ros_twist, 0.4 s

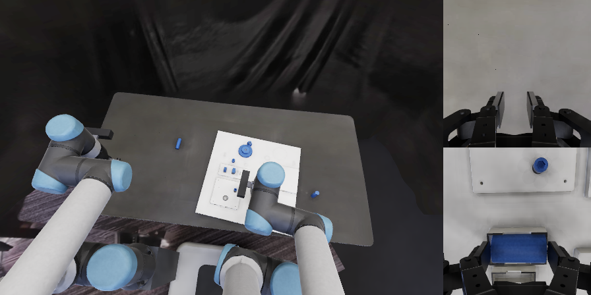R 274 -169 45, -1 1 -100, 99 -16 -1, 59. L 310 381 140, 0 -1 -100, 0 -100 1, 25. Camera 40 -42 951, 44 3 -90, 10 -100 2

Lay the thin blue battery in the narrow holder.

right_twist: {linear: {x: 0.000, y: 0.000, z: 0.027}, angular: {x: 0.00, y: 0.00, z: 0.00}}
right_gripper: {position: 0.068}
left_twist: {linear: {x: 0.000, y: 0.000, z: 0.000}, angular: {x: 0.00, y: 0.00, z: 0.00}}
left_gripper: {position: 0.025}
